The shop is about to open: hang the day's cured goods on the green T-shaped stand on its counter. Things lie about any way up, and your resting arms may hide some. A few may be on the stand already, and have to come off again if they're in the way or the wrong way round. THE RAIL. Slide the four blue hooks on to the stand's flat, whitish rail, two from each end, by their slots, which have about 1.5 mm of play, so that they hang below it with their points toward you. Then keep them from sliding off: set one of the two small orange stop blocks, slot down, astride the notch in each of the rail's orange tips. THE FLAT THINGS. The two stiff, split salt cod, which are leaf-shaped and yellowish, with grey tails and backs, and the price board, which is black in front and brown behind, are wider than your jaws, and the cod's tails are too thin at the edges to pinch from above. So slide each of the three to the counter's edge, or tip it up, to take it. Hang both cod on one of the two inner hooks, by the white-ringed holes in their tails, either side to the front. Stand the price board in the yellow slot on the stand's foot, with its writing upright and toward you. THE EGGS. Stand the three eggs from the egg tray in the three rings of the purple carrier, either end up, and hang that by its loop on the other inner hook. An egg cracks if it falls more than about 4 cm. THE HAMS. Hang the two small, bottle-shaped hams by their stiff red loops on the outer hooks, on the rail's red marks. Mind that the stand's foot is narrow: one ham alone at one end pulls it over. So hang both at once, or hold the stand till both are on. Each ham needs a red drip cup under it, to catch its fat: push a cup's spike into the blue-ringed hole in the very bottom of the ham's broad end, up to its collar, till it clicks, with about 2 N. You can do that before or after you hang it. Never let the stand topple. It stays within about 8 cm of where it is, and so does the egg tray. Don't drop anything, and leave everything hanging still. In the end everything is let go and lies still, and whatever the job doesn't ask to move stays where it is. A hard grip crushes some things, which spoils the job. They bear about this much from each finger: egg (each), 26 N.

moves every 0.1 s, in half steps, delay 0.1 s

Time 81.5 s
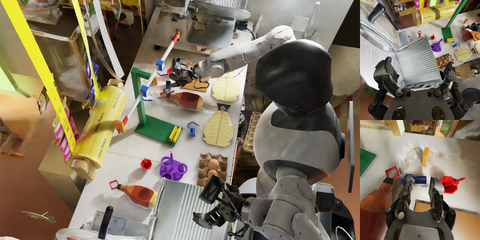C557 R487827517412548503503499600045e616771528 L515737334430558543551498586120e605753272

R506508499501498522500
R497512499499500513500
R487510501501500506500
R484510498
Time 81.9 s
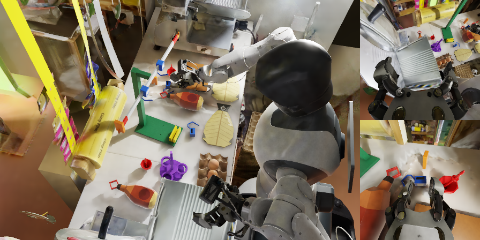C557 R487828517406534503503499600045e617772528 L515737334430558543551498586120e605753272

R488504498500500500475
R495500498500500500475
R500498500500500500485
R501498502500500500487
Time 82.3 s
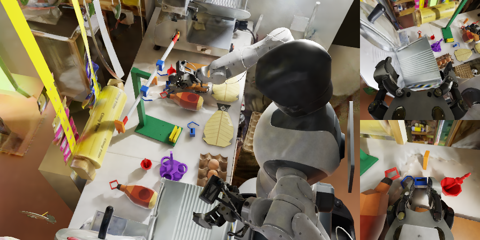C557 R486828516406534503502499600034e616773528 L515737334430558543551498586120e605753272

R501498502500500500487
R501498502500500500487
hold
R500500500
R500480500
R500458500
R496442502
R496442500
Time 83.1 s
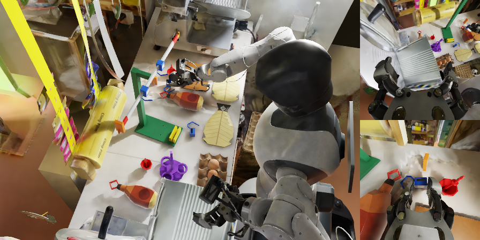C557 R486824516407535502502499600034e617772528 L515737334430558543551498586120e605753272

R497464499
R497482499
R500496500
R498496501
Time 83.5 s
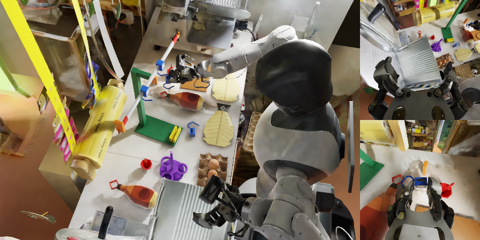C557 R486819516406535503502499600034e619770529 L515737334430558543551498586120e605753272

R497496499
R497496499
R499496498
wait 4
R513472501514504496490
R527446501530508494490
R530424498535506496490
R532426499533506495490
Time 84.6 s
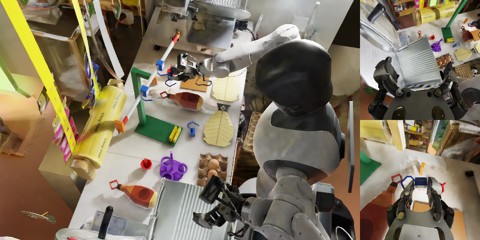C557 R490810517408537513506481598034e623768529 L515737334430558543551498586120e605753272

R532422503533506495490
R533420505534504494490
R532416508536504493490
R531414511536506493490
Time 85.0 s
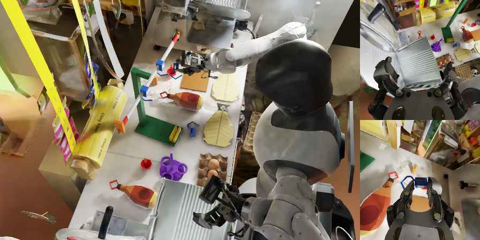C557 R497796519412538527508456589034e627765528 L515737334430558543551498586120e605753272

R528412510534504494490
R528412510534502492490
R527412512534504492490
R524410511534504494490
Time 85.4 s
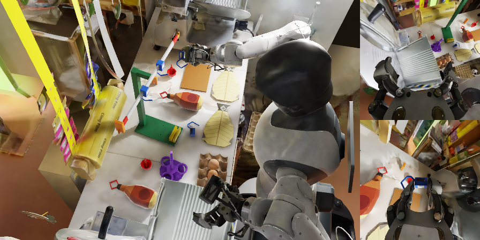C557 R503781521415537537507437577034e629763528 L515737334430558543551498586120e605753272

R520414506536502493490
R517416504535502491490
R513422499535504491490
R509422496534504494490
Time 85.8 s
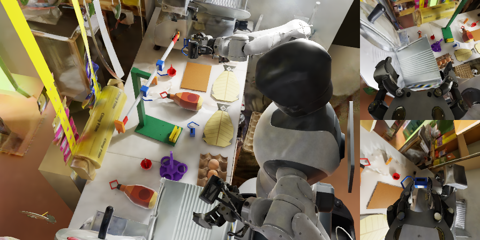C557 R508765523419532549503419558034e627762529 L515737334430558543551498586120e605753272

R503432488534502494490
R500436485536504493490
R493446479536504493490e444498501
R487450475535502496490e441498500
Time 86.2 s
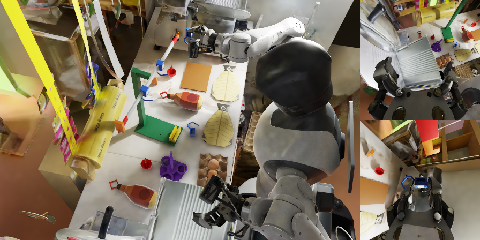C557 R509751522423522559500406534034e619759529 L515737334430558543551498586120e605753272

R479468472533504496490
R475474472535506496490
R480480478528504499490
R487476490525506502490e490412482
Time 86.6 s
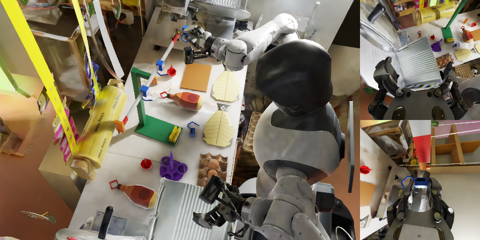C557 R505746516424510564498401513034e611752528 L515737334430558543551498586120e605753272

R491484493516504502490e493434483
R491488495513502501490
R491492495512502502490
R491498495511504500490e489448481
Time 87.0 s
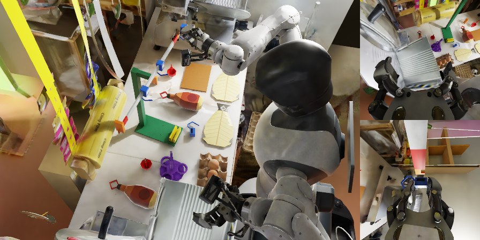C557 R503743515425502567500400502034e609739525 L515737334430558543551498586120e605753272

R491496495511504500490
R495494498509502500490
hold
hold
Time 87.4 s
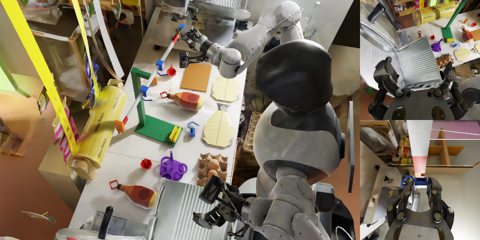C557 R502742514426498568500400497034e607732522 L515737334430558543551498586120e605753272

hold
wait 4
R498500496497496499490
R498500490496492500490
R499498487496490500490
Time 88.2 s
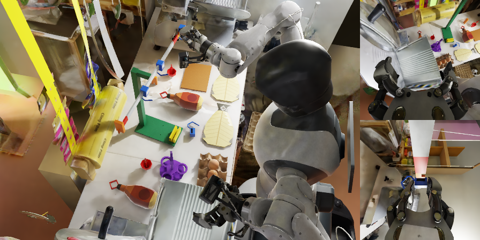C557 R501743513425499567500400497034e607732522 L515737334430558543551498586120e605753272

R498498490497494499490
R499498492e502476488
R497498488e495468485
R496496491
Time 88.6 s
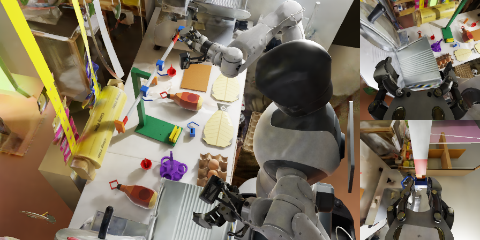C557 R501743512423500564499400500034e609731522 L515737334430558543551498586120e605753272

R496498491
R496500491
R495500489e495474485
R494500487e496468480
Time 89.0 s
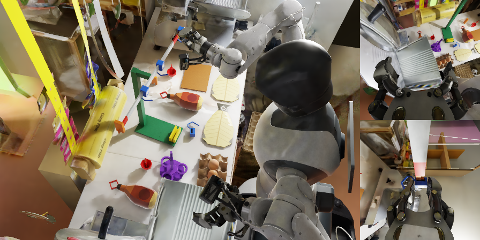C557 R500743510423500564499400500034e607727519 L515737334430558543551498586120e605753272

R495496489
R495498489
R495498489
R494498487e494466476
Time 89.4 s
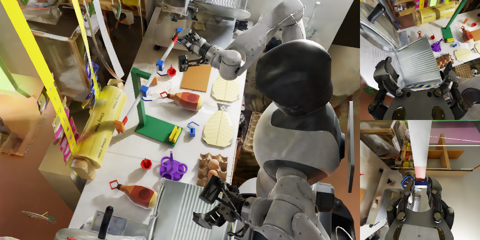C557 R499743508423500564499400499034e606722516 L515737334430558543551498586120e605753272

R494498487e496460471
R494494487
R494498487
R495498489
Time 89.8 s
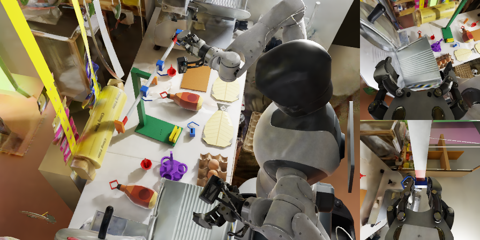C557 R498742506423500564499400499034e605717513 L515737334430558543551498586120e605753272

R494498487e495466469
R494500485e497458462
R495496485
R496500486
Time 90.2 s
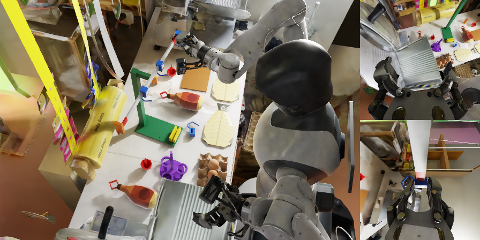C557 R497742504423500564500400499034e604712508 L515737334430558543551498586120e605753272

R494502487e495472469
R494502485e497466462
R494496487
R494498487
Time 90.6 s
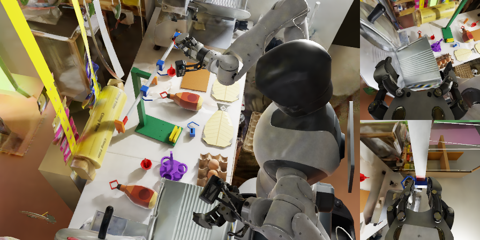C557 R496742501423500564499400499034e602707502 L515737334430558543551498586120e605753272

R495500489e497476469
R494500487e498470461
R494496487
R495498489
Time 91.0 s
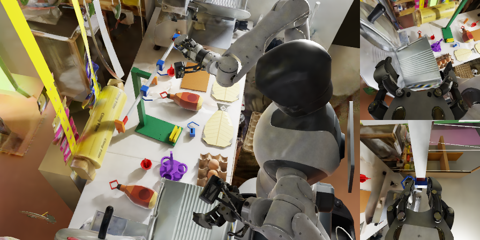C557 R496743500423500564499400499034e602704498 L515737334430558543551498586120e605753272

R498500494
R498500496e502488484
Re502488484
hold
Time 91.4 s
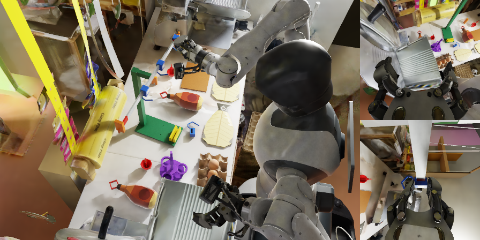C557 R495743499423500564499400499034e601703496 L515737334430558543551498586120e605753272

hold
hold
hold
hold
R499500498500500500514
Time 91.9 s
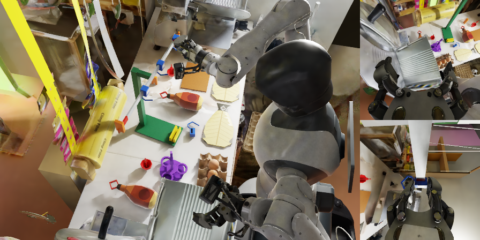C557 R495743499423500564499400499034e601702495 L515737334430558543551498586120e605753272

R500500500500500500512
R500500500500500500509
Re502490484
R522506480e510480472
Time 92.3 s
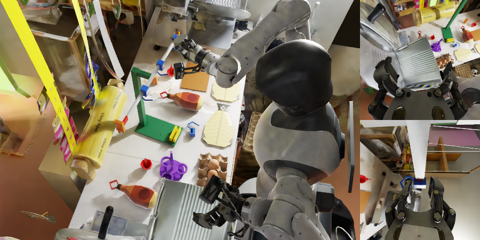C557 R495742499423500564499400499045e601702494 L515737334430558543551498586120e605753272

R543506459500500500500
R537506460
R515528465487500499500
R505556465475502498500e475492472
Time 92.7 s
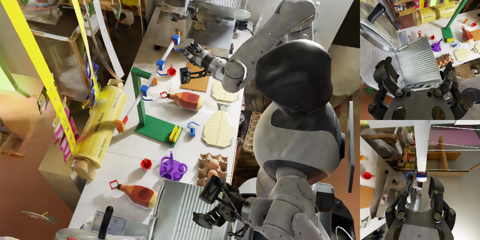C557 R502745492424502565500400504045e602699490 L515737334430558543551498586120e605753272

R497558464479500496500e470492467
R499556478480502498500
R500570489471502498500
R500556496477502497500
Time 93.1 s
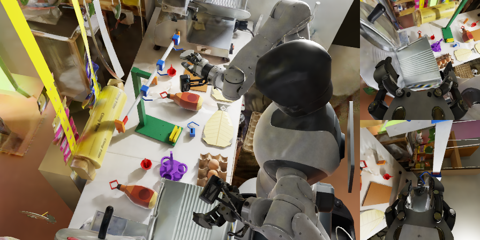C557 R502756488425513565499402519045e598699488 L515737334430558543551498586120e605753272

R502556504477502497483e486516519
R502566510470504496483e488524533
R506552513479504496489
R502554514477504497500
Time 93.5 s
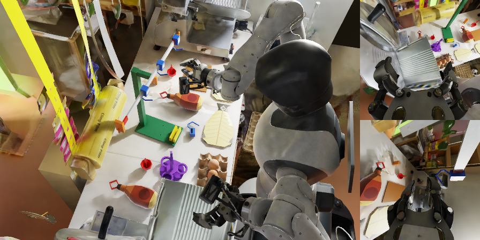C557 R502767489426526562498407536029e595704494 L515737334430558543551498586120e605753272

R502566519471504498500
R504554518475504498500
R502552521475506498500
R499564527470506500500
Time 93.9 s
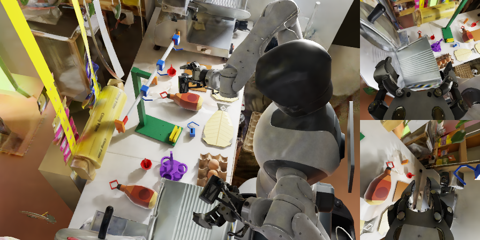C557 R502777492428537559498414552028e594711503 L515737334430558543551498586120e605753272

R501550522476504500500
R500552524475506498500e509564555
R493562529470508500500e512580562
R497550523476506500500
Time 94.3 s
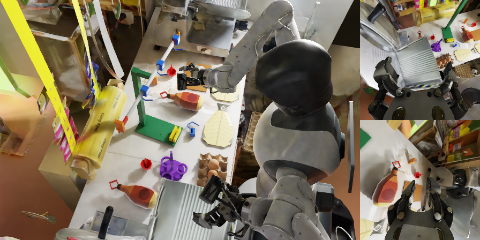C557 R501787496429547553500425566028e596722513 L515737334430558543551498586120e605753272

R494548520474506500500
R484554522467508504500
R479564531464510503500
R475562528463510505500e514580533
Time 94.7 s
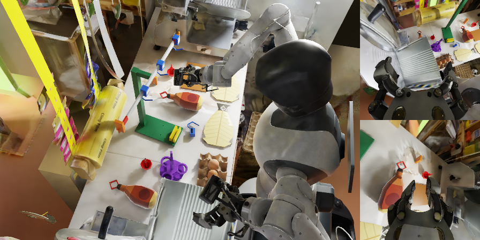C557 R498797501431556545504441580028e598735521 L515737334430558543551498586120e605753272

R469556529463512505500e509574526
R466554528463512505500
R461544530466512506500
R459540531465514504500
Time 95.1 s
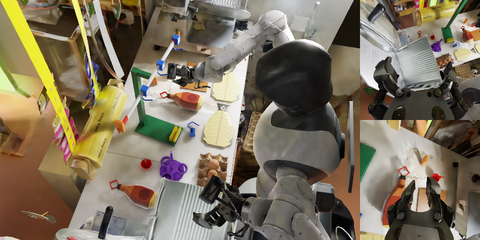C557 R491808506431564534512463592028e600748525 L515737334430558543551498586120e605753272

R460530533467514505500
R465522530474512505500
R473516527479510502500
R477510523483508501500
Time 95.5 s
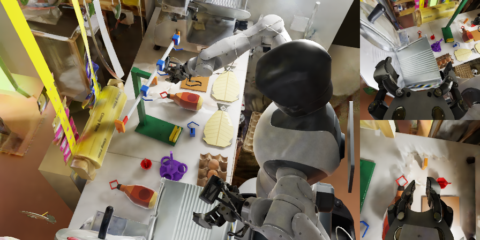C557 R483813512431568525520484597028e599753526 L515737334430558543551498586120e605753272

R481506517487506501500
R484504513490506502500
R487504510492504501500
R490504507492504501500
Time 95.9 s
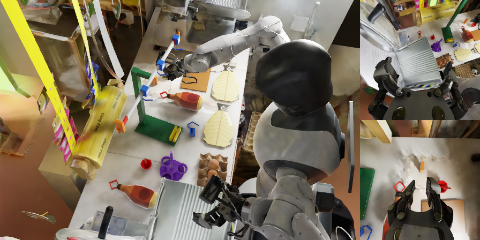C557 R480814517432570522525494597028e597755526 L515737334430558543551498586120e605753272

R490504507492504501500
R490502507494502501500
R490502507494502501500
R491502504494502501500
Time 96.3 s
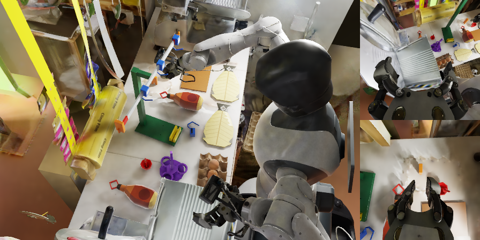C557 R478815518432570520527498596028e597755526 L515737334430558543551498586120e605753272

R494502501
hold
R498500496
R498498496
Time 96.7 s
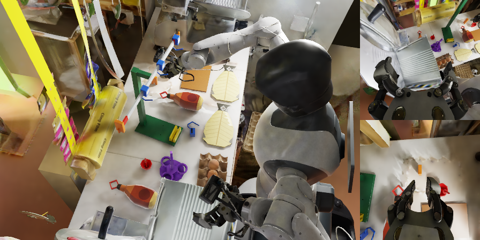C557 R478815519432571520527499596028e596756525 L515737334430558543551498586120e605753272

hold
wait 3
R484516503
R467532505
R465542509
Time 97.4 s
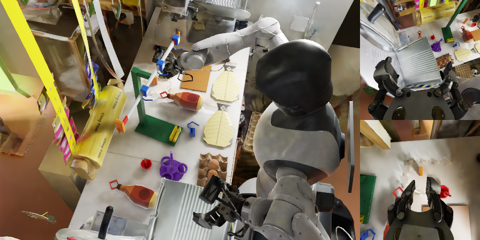C557 R474818519431570519527500596028e593756524 L515737334430558543551498586120e605753272

R465542509
R473534508
R480526504
R488514503502500499472
